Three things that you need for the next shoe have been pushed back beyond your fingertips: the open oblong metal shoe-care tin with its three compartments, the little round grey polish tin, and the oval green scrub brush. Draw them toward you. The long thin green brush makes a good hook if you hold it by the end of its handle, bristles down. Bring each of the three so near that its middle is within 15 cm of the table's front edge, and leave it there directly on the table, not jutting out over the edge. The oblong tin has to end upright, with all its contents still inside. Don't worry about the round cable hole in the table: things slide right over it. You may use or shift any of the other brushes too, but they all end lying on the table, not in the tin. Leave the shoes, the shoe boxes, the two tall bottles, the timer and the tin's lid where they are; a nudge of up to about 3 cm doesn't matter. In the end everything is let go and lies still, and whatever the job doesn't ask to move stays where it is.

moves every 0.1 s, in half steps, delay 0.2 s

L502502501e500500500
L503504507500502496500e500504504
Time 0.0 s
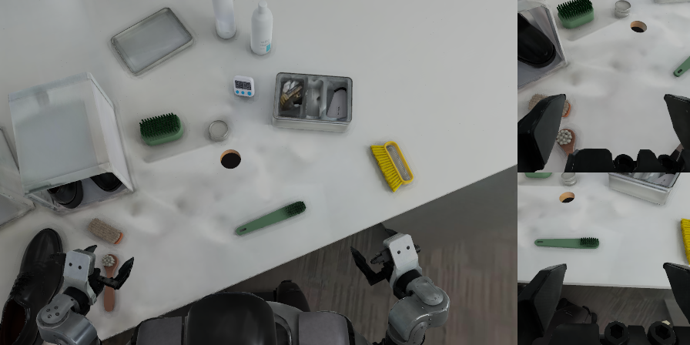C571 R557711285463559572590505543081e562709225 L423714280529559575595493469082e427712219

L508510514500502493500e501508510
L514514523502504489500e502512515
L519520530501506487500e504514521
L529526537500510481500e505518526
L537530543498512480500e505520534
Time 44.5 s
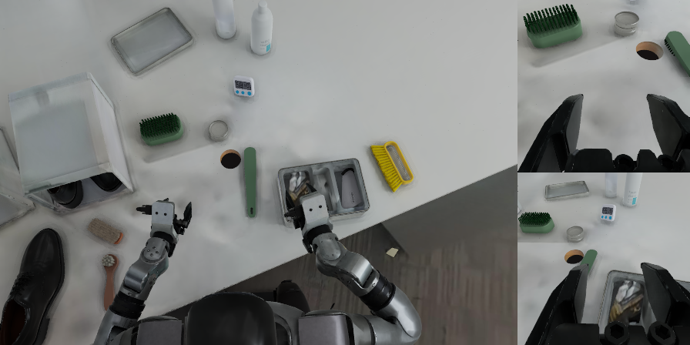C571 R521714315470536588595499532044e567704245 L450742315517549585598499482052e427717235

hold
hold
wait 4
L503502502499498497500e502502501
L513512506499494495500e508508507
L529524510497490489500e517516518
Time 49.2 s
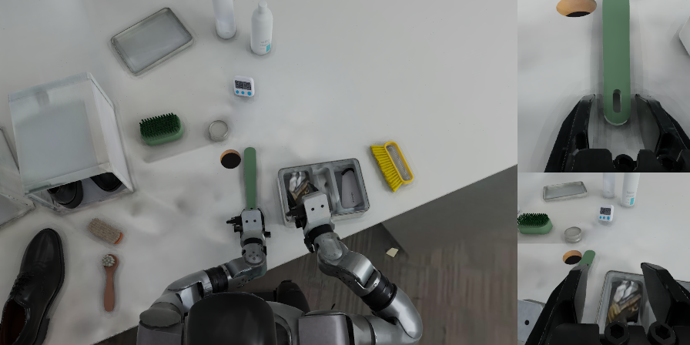C571 R522714315471536588595499532044e567704244 L494765315496551586600499505026e459725259

L499506495499500502475
L499506495499500502475
L498496496
L494488499
L488460504
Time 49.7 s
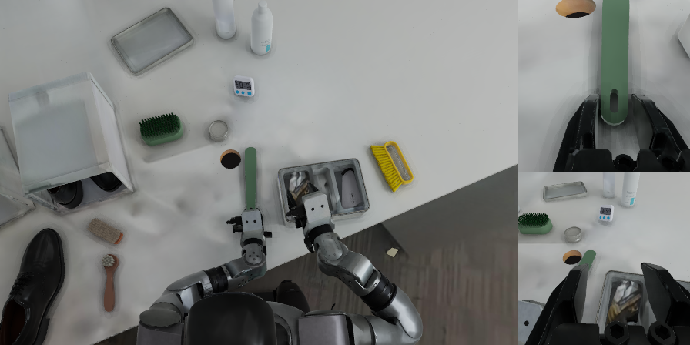C571 R522714315471536588595499532044e567704244 L494765315496551586600500504026e458724259

L484432511
L481404519
L481390519
L489422514
L500458507
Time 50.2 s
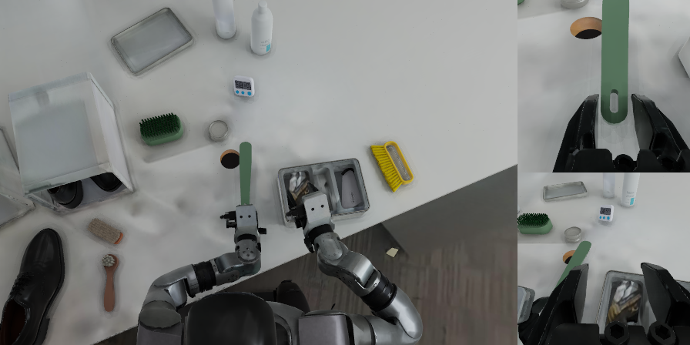C571 R522714315471536588595499532044e567704244 L489753317496552585600502504026e452722262

L500486507
L498488508
L497488510
L498490508
L497494505
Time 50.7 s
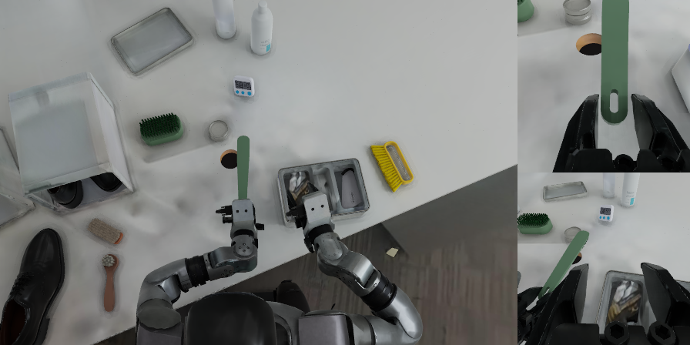C571 R522714315471536588595499532044e567704244 L489749317497553585600501503026e449721264

L499496502
hold
hold
hold
hold
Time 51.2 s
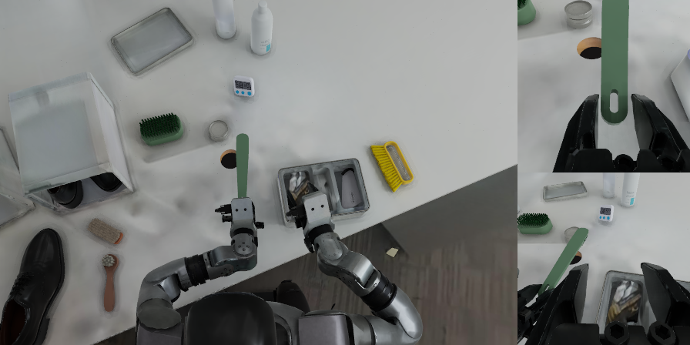C571 R522714315471536588595499532044e567704244 L489748318497552585600500504026e448720265

L495500509e499498502
L480496532503498502490e496494507
L456494565508494507490e493490512
L428492592510490511490e489486514
L401490608511488513490e485482517
L375486613509486512490e481478519
L356488607504484509490e480476521
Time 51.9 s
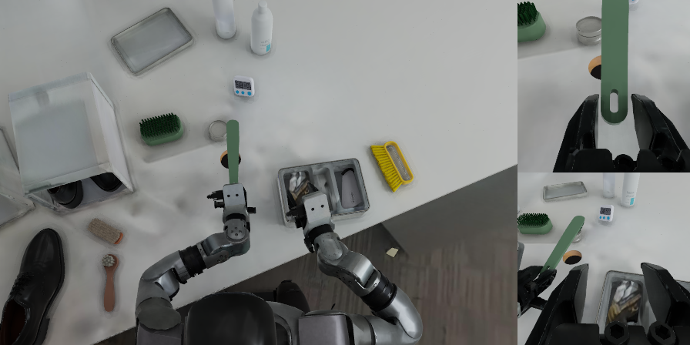C571 R522714315471536588595499532044e567704244 L481746329493548587600502507026e447718266

L349492591498482503490e481476519
L350496570494482499490e481474519
L360500549490484494490e483476516
L379504529490486489490e484478514
L408506517490490489490e489482510
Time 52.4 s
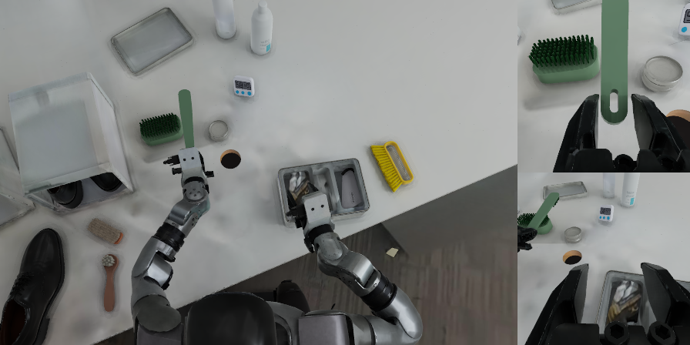C571 R522714315471536588595499532044e567704244 L452744350482548586598504519026e443714271

L441504509495494492490e491488506
L470500503e495494504
L487498502
L492496502
L495498501
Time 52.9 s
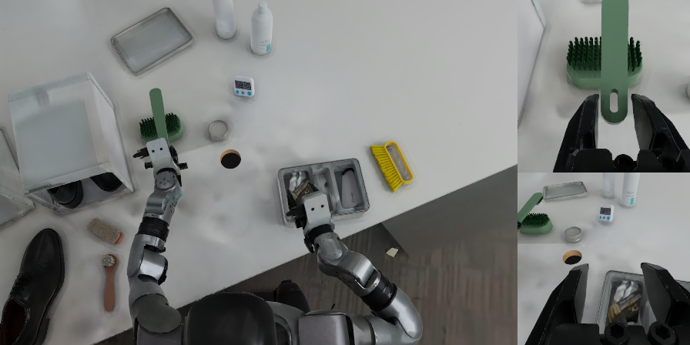C571 R522714315471536588595499532044e567704244 L437745352480553583597498525026e441711272

L495498501
L495496501
L496496502
hold
hold
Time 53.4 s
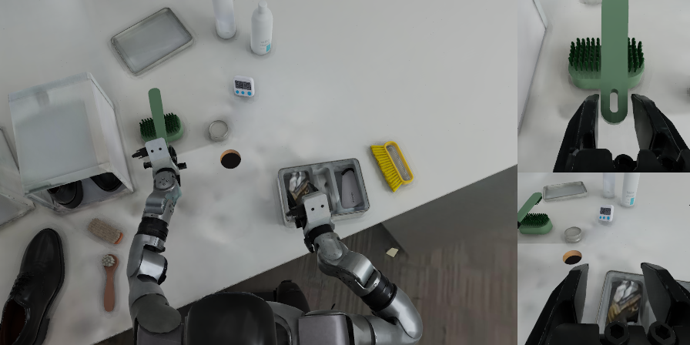C571 R522714315471536588595499532044e567704244 L437745352480553582597499525026e441711272

hold
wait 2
L500502500489500498490
L500504500480498495490
L499508497474498493490
L500512493471496490490
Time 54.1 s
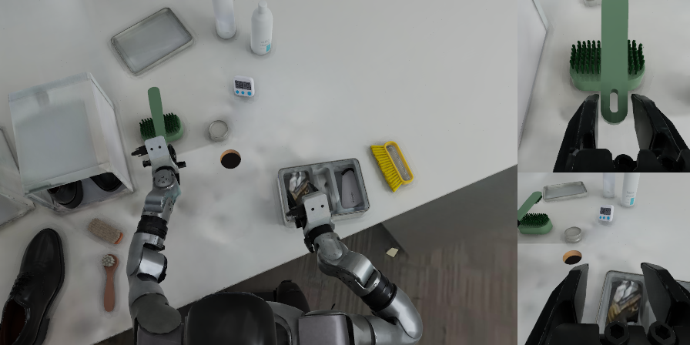C571 R522714315471536588595499532044e567704244 L436744353479554581597500524026e441709273

L500516496481498493490
L498520499490498494490
L500524500
L502520501
L502520501
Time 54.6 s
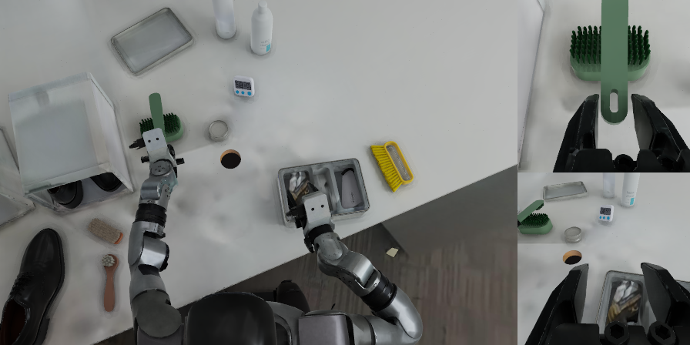C571 R522714315471536588595499532044e567704244 L436746353481566573597500526026e443705278

L503518502
L503516502
L503514502
L504508498
L503504495
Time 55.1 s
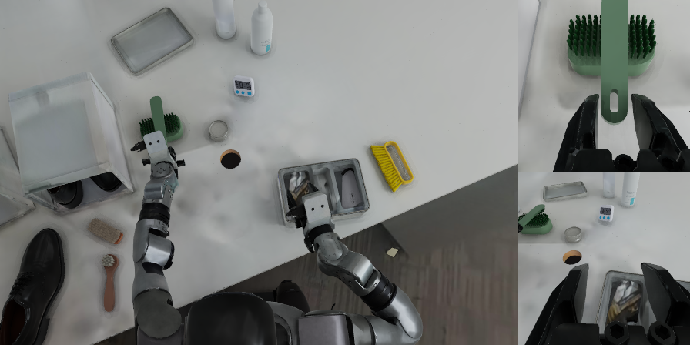C571 R522714315471536588595499532044e567704244 L436751353481566572596499526026e445705279

L506502490
L507502485
L510502483
L512500484
L510500480
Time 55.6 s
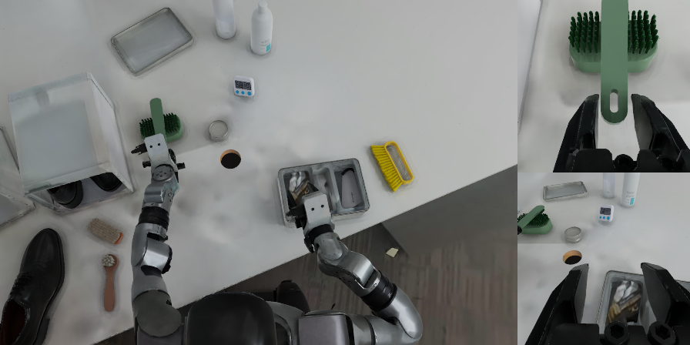C571 R522714315471536588595499532044e567704244 L436751351480566573597501525026e443707276

L509502477499504497490
L508502472499506497490
L507500469498508496490
L506500466498508496490
L509500466498508496490
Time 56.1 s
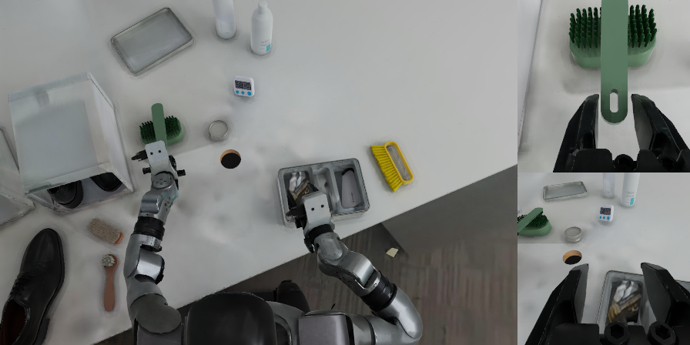C571 R522714315471536588595499532044e567704244 L436751346482566573597502523026e438710271

L507502465499508495490
L507502465497508493490
L505502465496506495490
L506502466498506496490
L503502464498506496490
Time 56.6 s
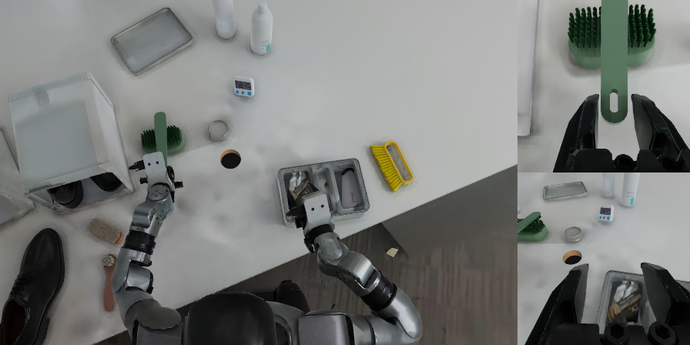C571 R522714315471536588595499532044e567704244 L436750339487567573599501516026e433713264

L500502465498506496490
L498502464498506496490
L500504462498506496490
L500504462496506495490
L500502462496506495490
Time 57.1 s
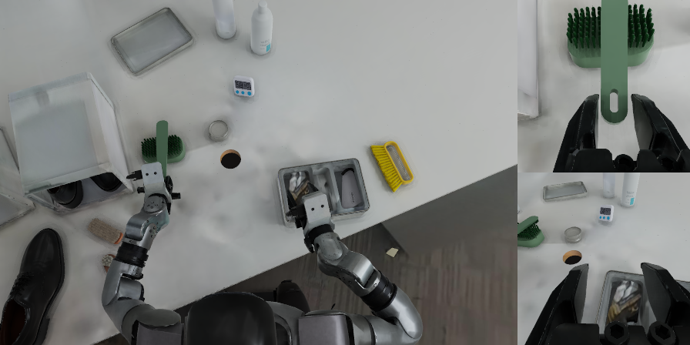C571 R522714315471536588595499532044e567704244 L436750332491567573599502511026e429713258

L500504462496506495490
L498504464498506496490
L501504463
L502504462
L502504462
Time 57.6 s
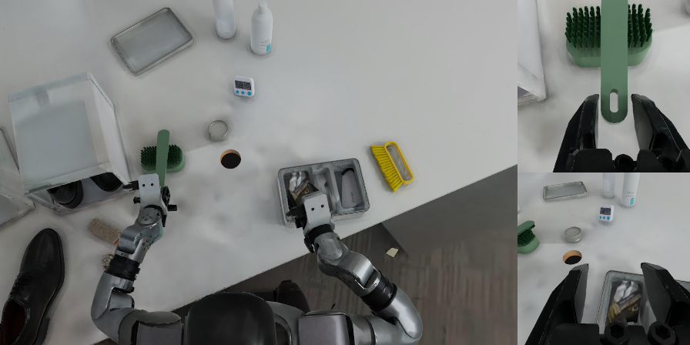C571 R522714315471536588595499532044e567704244 L435750326494568573600502506025e425712252

L498504461
L498504461
L499504460
L499504460
L497502466
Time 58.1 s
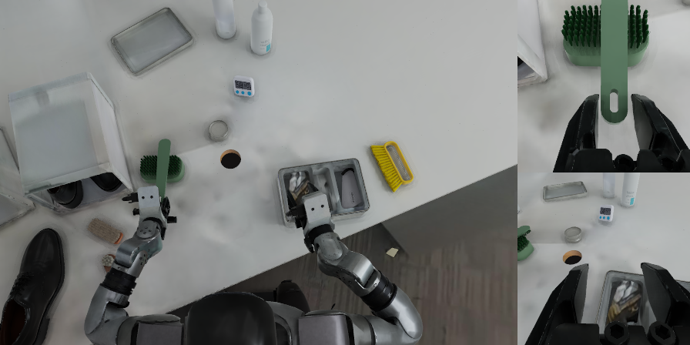C571 R522714315471536588595499532044e567704244 L436750318496568573600501505025e423712245

L497502466
L498504464
L498502461
L498502461
L496502460
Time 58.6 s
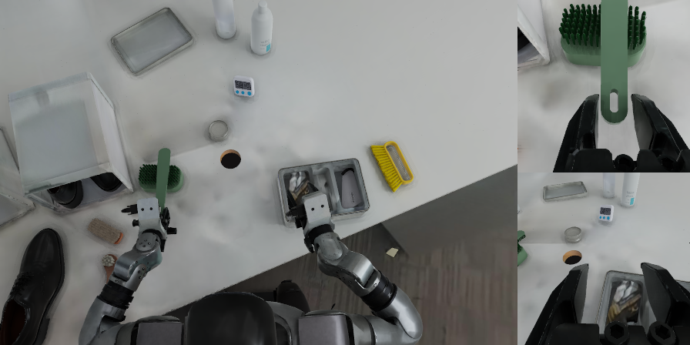C571 R522714315471536588595499532044e567704244 L436750311496568573600500505025e421711238

L498502461497496498490
L496502460
L497502466
L496504465
L497504463
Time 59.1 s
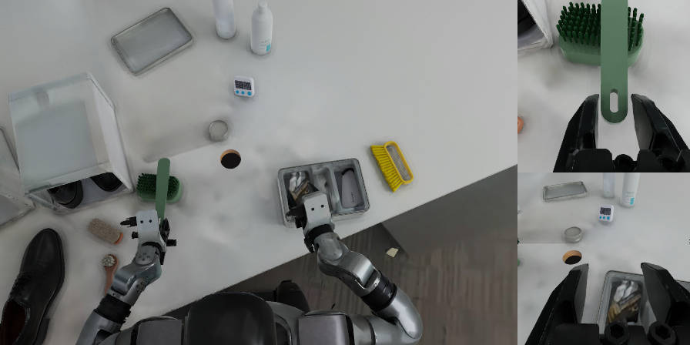C571 R522714315471536588595499532044e567704244 L437750304496569573600500506025e421709232

L496504460
L497504458
L497504458
L497502458
L496502460
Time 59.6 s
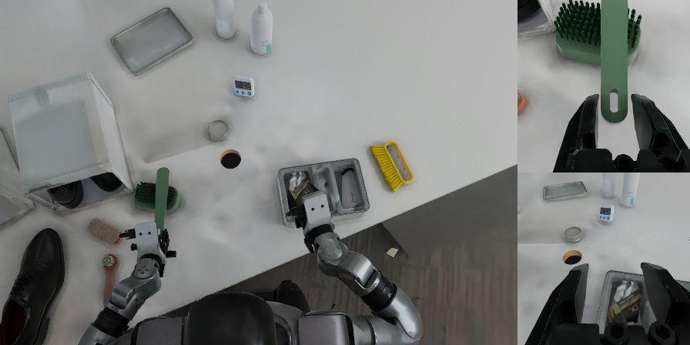C571 R522714315471536588595499532044e567704244 L437750297496569573600499507025e420707226

L496502465
L496502465
L497502463
L496502460
L496502460
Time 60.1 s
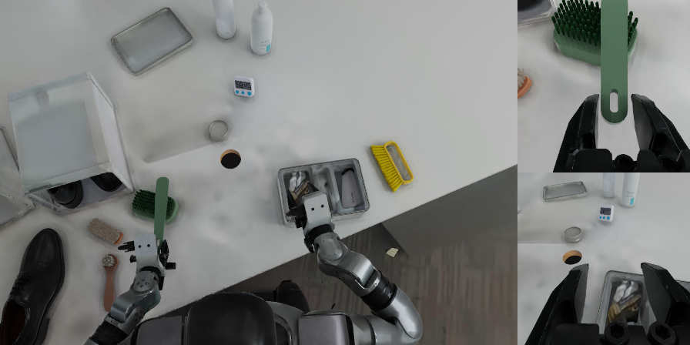C571 R522714315471536588595499532044e567704244 L437750291496569573600499507025e421704220

L497502458
L499502460
L499502460
L498502464
L498502464
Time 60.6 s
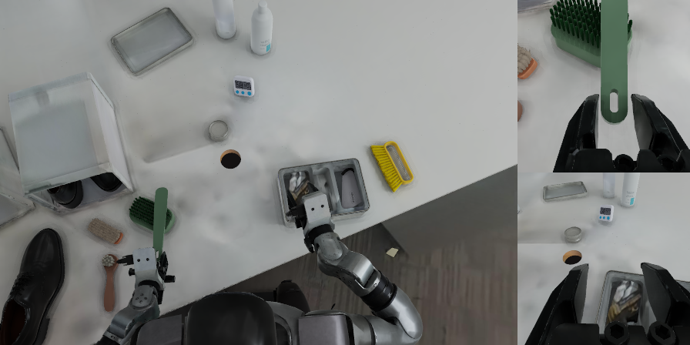C571 R522714315471536588595499532044e567704244 L437750284496569573600500506025e422700214

L498502461
L498502457
L498502457
L500502458
L500502458
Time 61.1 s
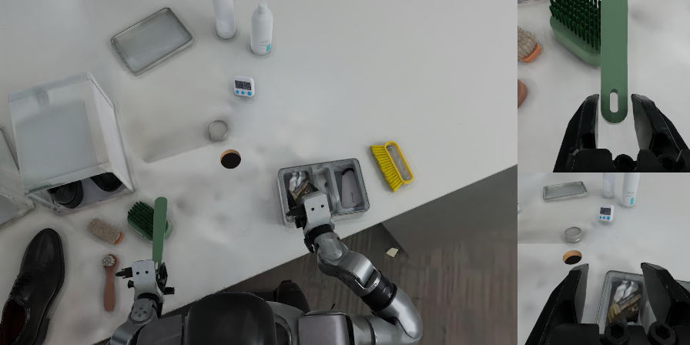C571 R522714315471536588595499532044e567704244 L437750277495568573600500506025e423696209

L501502456e508468479
L502504459e505472484
L500504458494498499490
L499506455494498499490
L500506451494498499490
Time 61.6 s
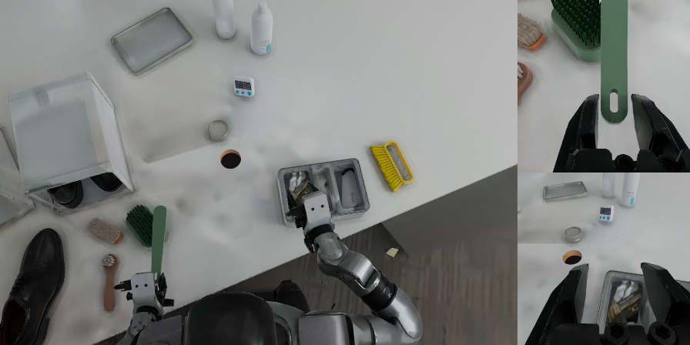C571 R522714315471536588595499532044e567704244 L437749270495567574600500506025e425691204

L500506451494496499490
L501506449494496499490
L501506449494496499490
L501506449496498500490
L502506454494498499490
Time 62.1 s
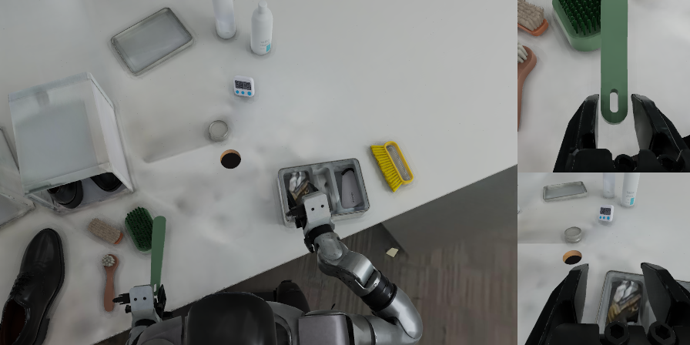C571 R522714315471536588595499532044e567704244 L437749263495568573600500506025e428687201

L500506458494496499490
L500506458494496499490
L500506458493496500490
L501506461493496500490
L501506468492496498490
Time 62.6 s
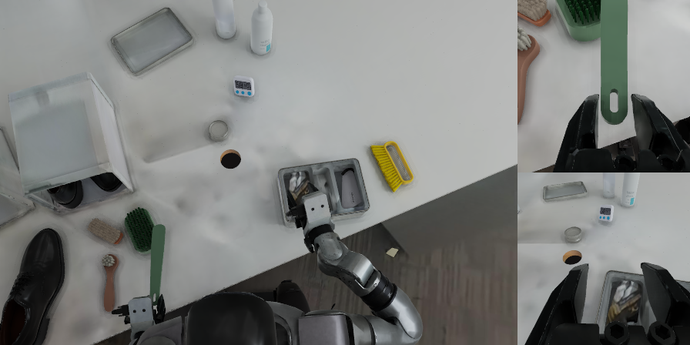C571 R522714315471536588595499532044e567704244 L438749258495567574600500506025e430684198

L500506469492496498490
L501506472492496498490
L499506474491496499490
L499500478491496499490
L500494481491496499490
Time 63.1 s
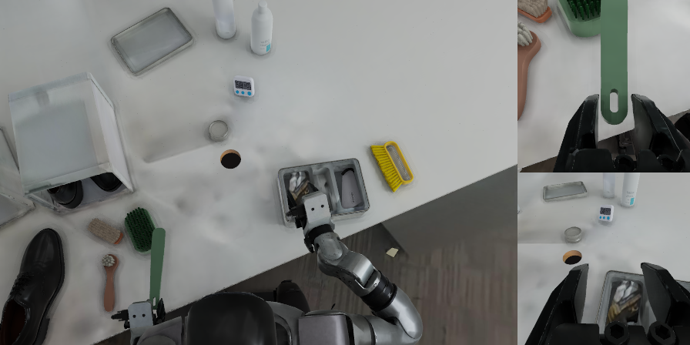C571 R522714315471536588595499532044e567704244 L438749257496567574600500506025e431683198

L500474488498496499490
L496460495503494499490
L496442514512494500490
L496432530521496501490
L495452520514496499490
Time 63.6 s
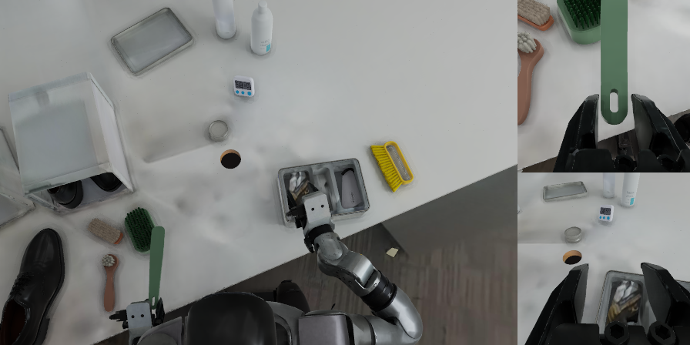C571 R522714315471536588595499532044e567704244 L438743258496564576600500506026e430679198

L496478502504496500490
L497498489
L497504486494494499490
L496504484494496499490
L496504484494496499490
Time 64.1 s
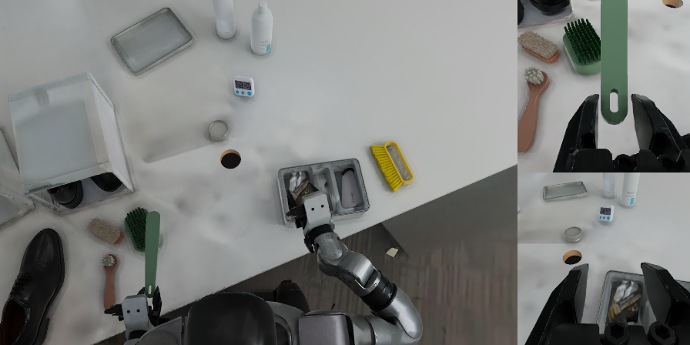C571 R522714315471536588595499532044e567704244 L438736263496557582600500505026e430677198

L496504488
L497502493
L499502495
L499502497
hold
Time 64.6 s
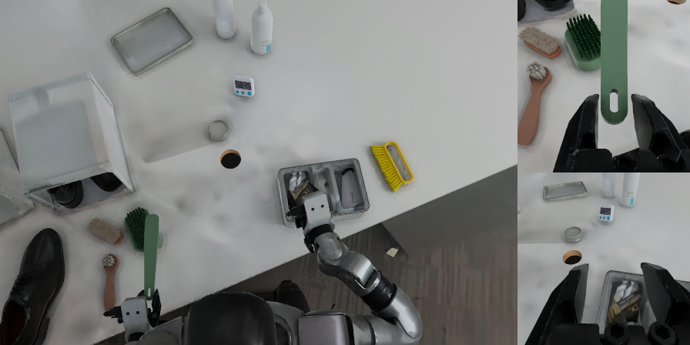C571 R522714315471536588595499532044e567704244 L438736261495559581600500507026e430677198

hold
L497506510500492500490
L492510521500486500490
L493514526500482500490
L496514526498482499490
L496516526497482498490
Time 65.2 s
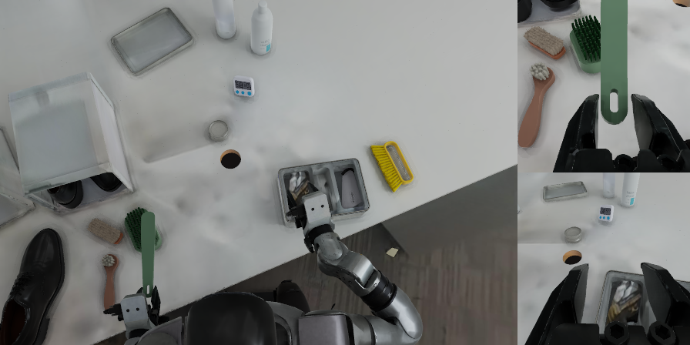C571 R522714315471536588595499532044e567704244 L436737264489558581599500513026e430680198

L496516526497484498490
L494516525497484498490
L494516525498482499490
L496514526498482499490
L497514524498484499490e489542526
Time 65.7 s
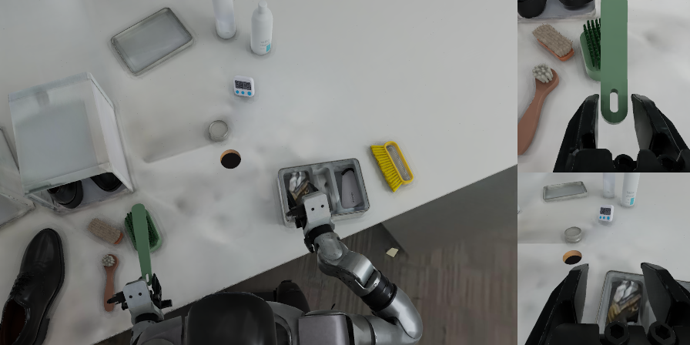C571 R522714315471536588595499532044e567704244 L434741271478558579596500527026e429690200

L501510514498490499490e486522522
L499510513498492499490
L496510514498490499490
L496508518500490500490
L497510517498490499490
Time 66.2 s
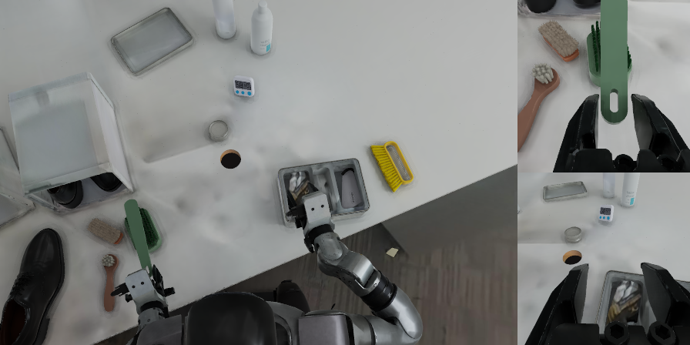C571 R522714315471536588595499532044e567704244 L433743275471558576593499536026e428698204

L497508517497490501490
L498508515499492502490
L499506513499494502490
L497506512500494500490
L499504513
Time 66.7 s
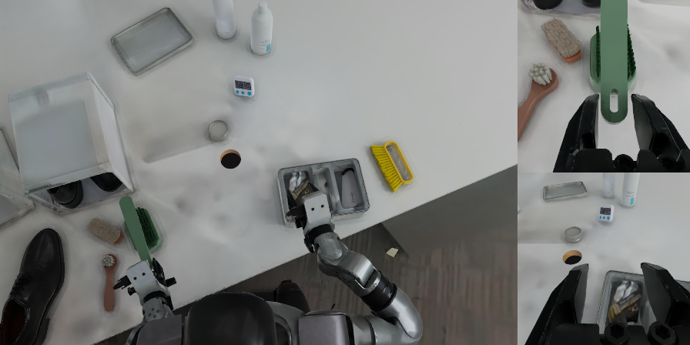C571 R522714315471536588595499532044e567704244 L433745278465559573590499543026e429704207

L498502511500496500490
L498500511
L500500512
L500502512e488504516
L500500512e488502516
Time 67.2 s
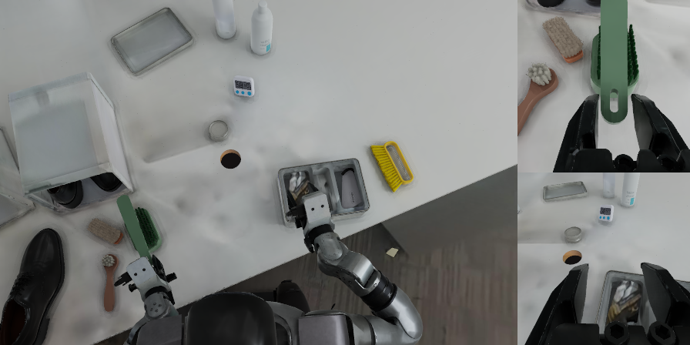C571 R522714315471536588595499532044e567704244 L432746280463559572589499546025e429707209

L500500512
L500500512
L499500513
L499498513
L500498512
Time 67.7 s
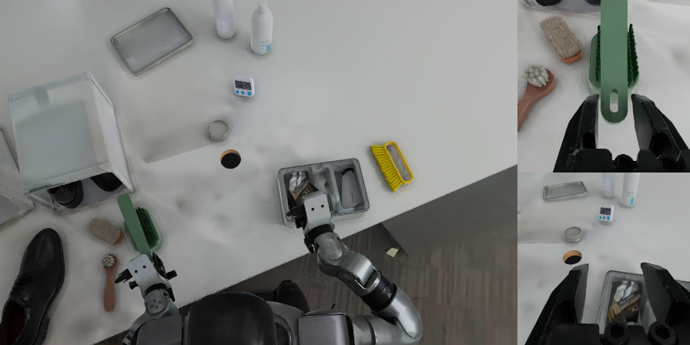C571 R522714315471536588595499532044e567704244 L432747281463560571588499547025e428708212

L500498512
L499498513
L499498513
L499496509
L499496506
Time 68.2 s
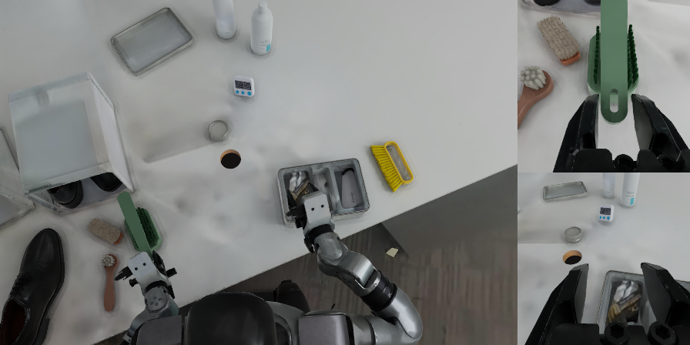C571 R522714315471536588595499532044e567704244 L431748283463560571588499547025e428709213

L500494507
L500494507
L500494507
L499494506
L500496504
L499496502
L499496502
hold
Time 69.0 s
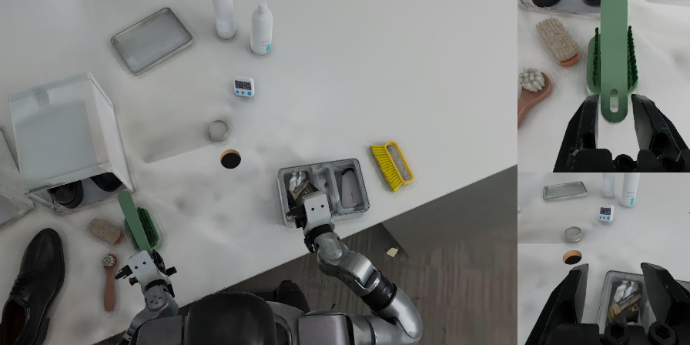C571 R522714315471536588595499532044e567704244 L431747284463559572589499546025e427709214

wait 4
L499500502490500497490
L499500502482500491490
L501498503485500491490
L499498502491498492490
L499504502
L499514502
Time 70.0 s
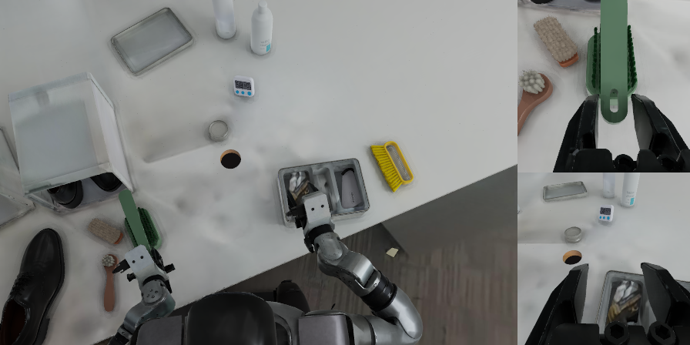C571 R522714315471536588595499532044e567704244 L431746285465565568589500546025e425708216

L501522498
L501526498
L500520500
L498518499
L502512497
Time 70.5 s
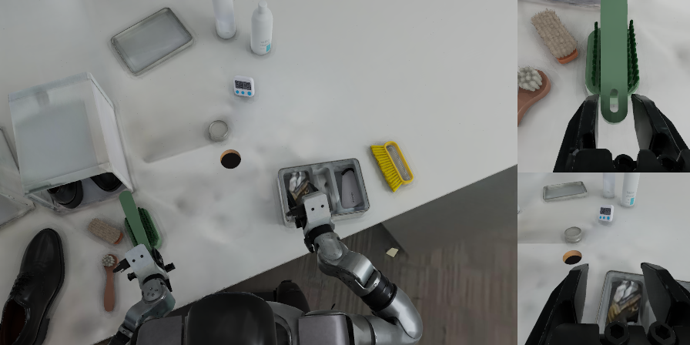C571 R522714315471536588595499532044e567704244 L431749285465566567589499547025e426709216

L504508493
L507504488
L508504486
L510502483
L511502481
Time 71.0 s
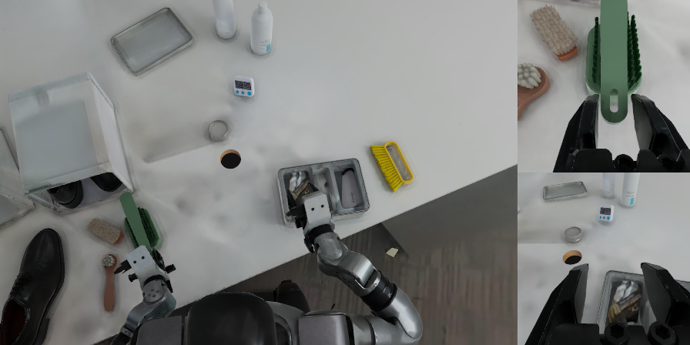C571 R522714315471536588595499532044e567704244 L431750284465565567589500546025e427709216

L512502479
L512502479
L516504474
L518502471
L521502469497500498490e502488485
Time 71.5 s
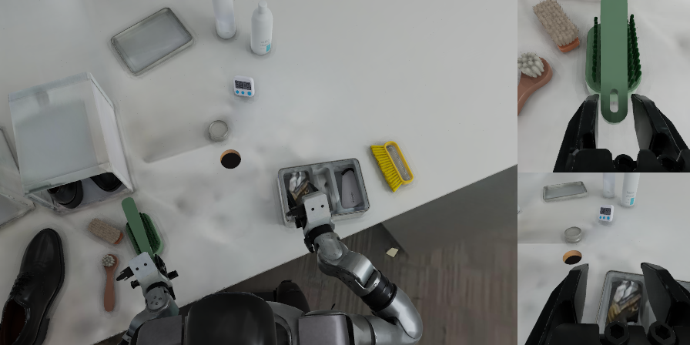C571 R522714315471536588595499532044e567704244 L433750280465565567588500547025e428708212

L521502469e501486487
L521504466
L519504465
L520502468498500496490
L521502469
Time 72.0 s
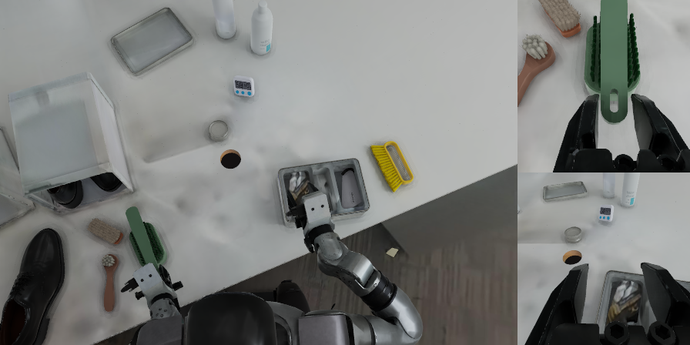C571 R522714315471536588595499532044e567704244 L436750273465566566588500547025e429705208

L522504467
L524504465498500496490
L524504465
L522504467495500497490
L520504470
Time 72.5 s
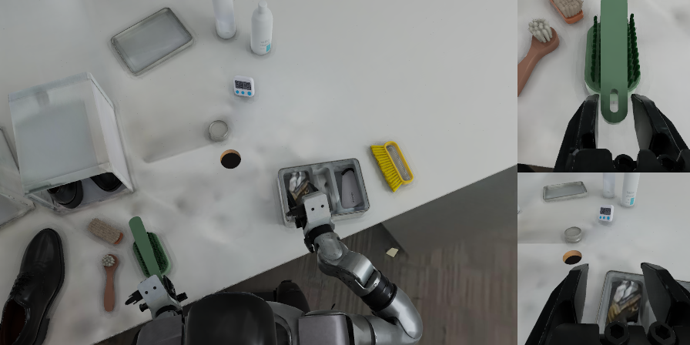C571 R522714315471536588595499532044e567704244 L439750268465567566588500547025e431703204

L518504471
L516504474
L515504476
L514506481e498494499
L513506482e496494500
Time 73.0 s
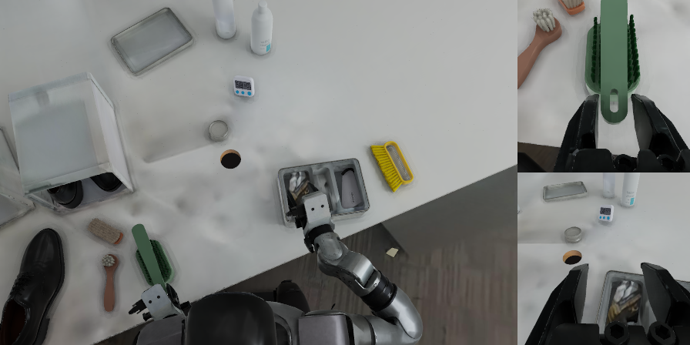C571 R522714315471536588595499532044e567704244 L441749263465567565588501547025e433700202

L508508486
L507508488
L505502491
L505494496
L501474503501500498490
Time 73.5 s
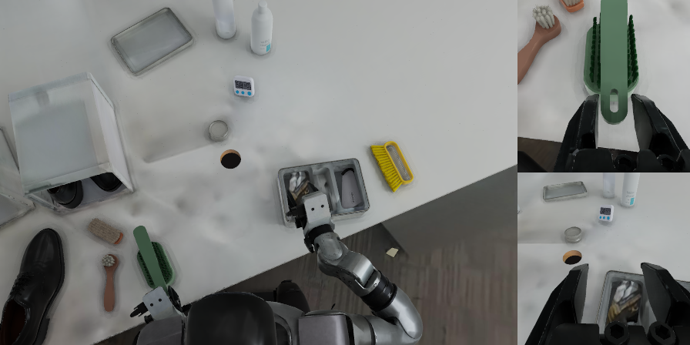C571 R522714315471536588595499532044e567704244 L442749262465567566588500547025e432700202

L499458506506500501490
L497438531515512507490
L499422560524524510490
L500446547516518508490
L501476522506506501490e482496517
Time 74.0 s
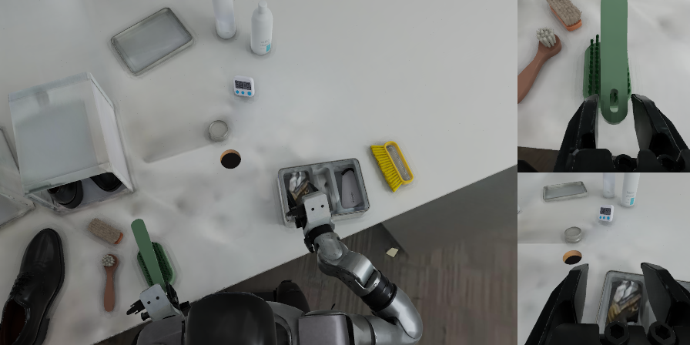C571 R522714315471536588595499532044e567704244 L442739267468560573592500540025e429697203

Le493500508
hold
L502502497
L502502497
L502502497
